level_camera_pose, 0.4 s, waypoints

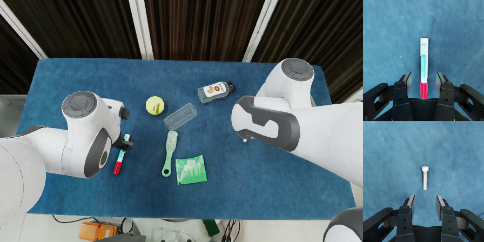R 254 794 304, 0 100 0, -90 -1 43, 34. L -202 793 216, 0 100 0, 98 0 -21, 42. Camera 873, 1 93 36, 100 -1 0
R563698326500600500410499543034 L450698304500600500598500479042

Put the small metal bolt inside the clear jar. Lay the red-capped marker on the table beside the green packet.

R563703326500600501410500543034 L449703304500600500598500479042
